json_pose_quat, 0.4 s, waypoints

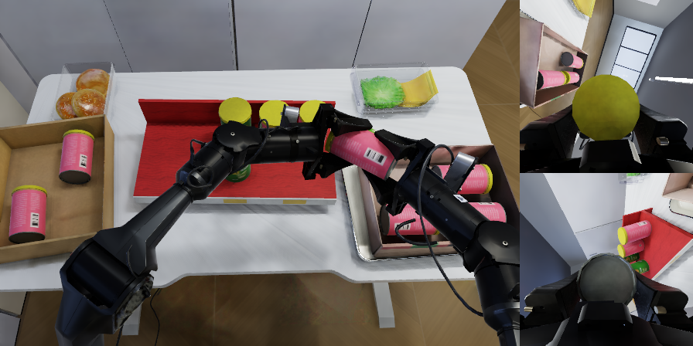R 342 -192 285, 82 51 -24, -34 11 -93, 68. L 367 -158 281, 18 -97 -19, 34 -12 93, 68. Camera -7 1 846, 48 1 -88, 1 -100 0
{"right": {"position": [0.342, -0.192, 0.285], "rotation": [0.573, -0.630, 0.473, -0.223], "gripper": 0.068}, "left": {"position": [0.367, -0.158, 0.281], "rotation": [0.635, 0.748, 0.191, -0.043], "gripper": 0.068}}

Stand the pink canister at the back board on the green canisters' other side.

{"right": {"position": [0.335, -0.196, 0.287], "rotation": [0.573, -0.632, 0.473, -0.220], "gripper": 0.100}, "left": {"position": [0.372, -0.150, 0.280], "rotation": [0.627, 0.759, 0.174, -0.018], "gripper": 0.063}}
